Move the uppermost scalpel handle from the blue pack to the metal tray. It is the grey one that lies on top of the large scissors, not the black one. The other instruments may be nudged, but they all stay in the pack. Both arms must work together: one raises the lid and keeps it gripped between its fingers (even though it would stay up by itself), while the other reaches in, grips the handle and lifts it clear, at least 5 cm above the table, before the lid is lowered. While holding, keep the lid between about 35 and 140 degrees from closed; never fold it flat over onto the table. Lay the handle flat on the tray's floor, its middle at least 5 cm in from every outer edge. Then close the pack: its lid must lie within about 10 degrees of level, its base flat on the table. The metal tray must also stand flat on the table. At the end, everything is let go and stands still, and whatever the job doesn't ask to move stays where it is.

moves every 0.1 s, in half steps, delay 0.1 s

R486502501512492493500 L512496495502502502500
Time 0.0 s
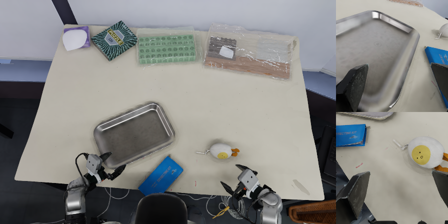C566 R553747300439549562572501570081e568722227 L451750313569530566573470438081e429733239

R474504503523484487500 L522492491504502506500
R464504504533478482500 L530490489504504508500
R460504504535476480500 L533490486504504508500
R458504504535476480500 L533490486504504508500
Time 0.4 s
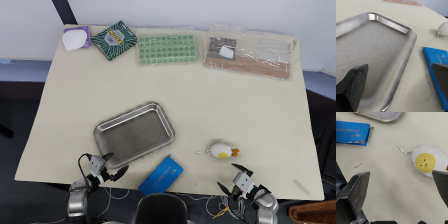C566 R549748300436544563565487575081e566725227 L454748312568530566573474437081e430734237

R460506502535476480500 L533490486504504508500
R460506502535476480500 L531492487504504508500
R460506502533476480500 L533492486502504508500
R458506502533476480500 L533492484502506508500
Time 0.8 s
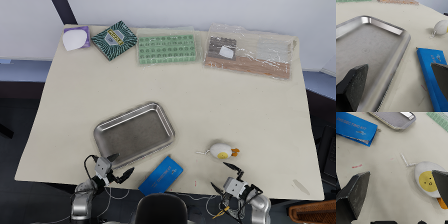C566 R543749301433539563551463577081e563729227 L460746310568531566573479435081e431734235

R458506500533476482500 L533492484502506508500
R458508500535476482500 L533494484504504508500
R456508500535474482500 L533494484504504508500
R456508500533474480500 L533492484502504508500
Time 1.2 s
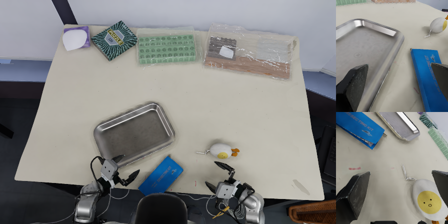C566 R536750302428533561536442573081e561732229 L465744308569532565572485432081e431734234

R456506498533474480500 L533492484502504508500
R456506498533476482500 L533494484502504508500
R456508498533476482500 L533494484502506508500
R456508498533474482500 L533494484502504508500
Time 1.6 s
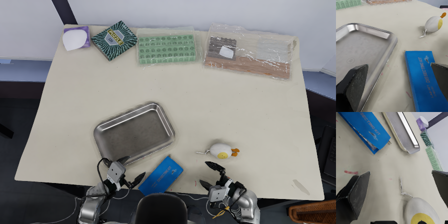C566 R529751303424530557518425563081e558735233 L471742305569533565571490430081e432734234

R456508498533474482500 L533494484504504508500
R456508498533474482500 L535492484504504508500e490492504
R456508498533476482500 L535494484504506508500e486492509
R462506498531478485500 L535494484502506506500
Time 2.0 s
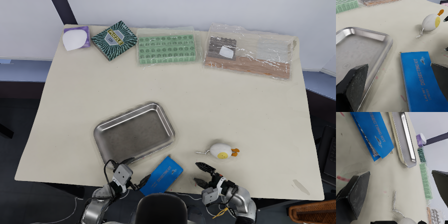C566 R523752303420528553503413550081e556737237 L475740304568535565570496429081e431734234

R466506498527480487500 L531494487502504504500
R472504497522482489500 L525496487
R480502497514488493500 L517500487
R482500497512490493500 L516494489
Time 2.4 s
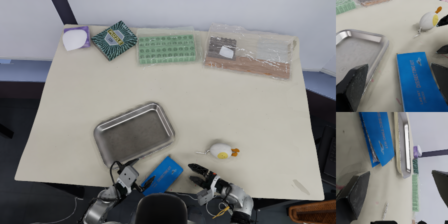C566 R517753303416527547488406533081e552740241 L479740302567537565570500428081e429732236

R480500499514490495500 L512494491
R476498501516488493500 L510496492
R476498499516488493500e501500512 L510496494
R480500499512490495500e508496506 L508498494e486484505
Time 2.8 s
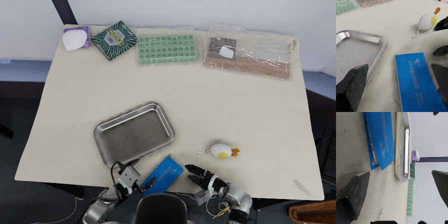C566 R515753303415527545483405525081e551740243 L480739302567537565569500428081e427731236

R484498497508490498500 L508498494e486484505
R488496499504494500500 L506498496
R490494498
R490494498
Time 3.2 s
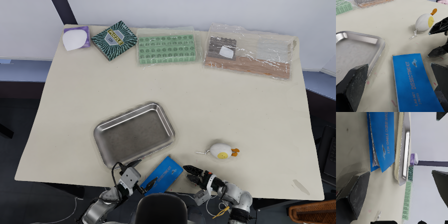C566 R514754303414528544480404521081e552740243 L481739301568536564568499427081e426729237

R490494498
R492496500
R496496500
hold
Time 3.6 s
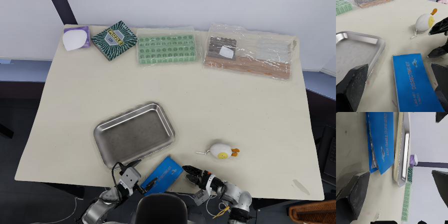C566 R513753303414527543480404520081e552740244 L481739301568536564568500427081e426729237

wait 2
R494508500
R488516501500504500500
R486520505
R490516506e498500496
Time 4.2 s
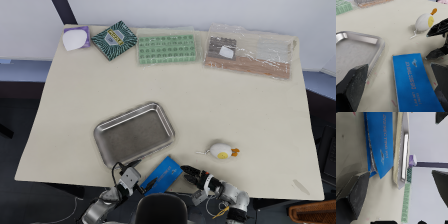C566 R511755303414526544481404520081e550741244 L481739301568536564568500427081e426729237

R490510508e508496500
R486506509
R486506507
R488506509
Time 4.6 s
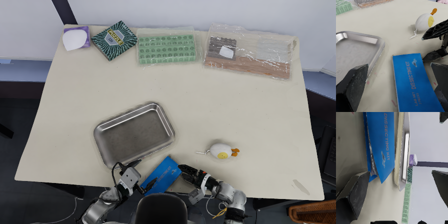C566 R509756304414526544481404519081e550741244 L481739301568536564568500427081e426729237

R488506509
R488506509
R494506504
R498506502
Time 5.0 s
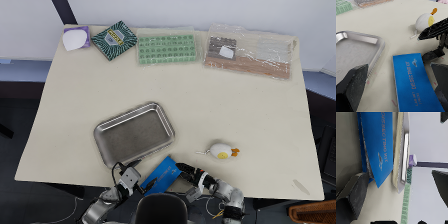C566 R507755306414526544481404519081e549741245 L481739301568536564568500427081e426729237

R500506500
R500506500
R500506500
R500506500
R502506500
R502506498
R502506498
R502506498
R502504498
R500504498
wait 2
R500496500
R500488502
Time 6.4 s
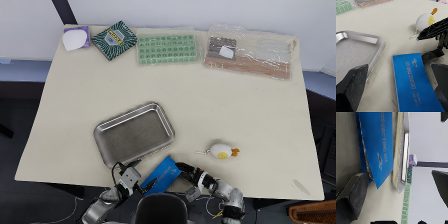C566 R507756306414525545481404519081e548741245 L481739301568536564568500427081e426729237

R500486502500500500493
R498486502502500502493 Le488486505
R496484504504500504486 Le486484507
R494482506504498506486
